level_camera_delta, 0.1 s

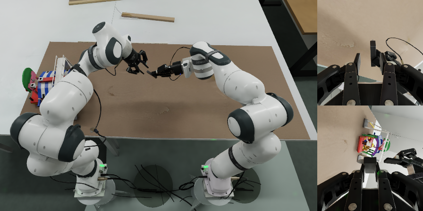R -10 880 657, -95 30 -7, -27 -93 -25, 22. L -65 843 659, 49 87 5, 60 -38 70, 38. Camera 1126, 2 89 46, 100 -2 0

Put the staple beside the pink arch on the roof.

R502505492498503497478 L505509499500498501499
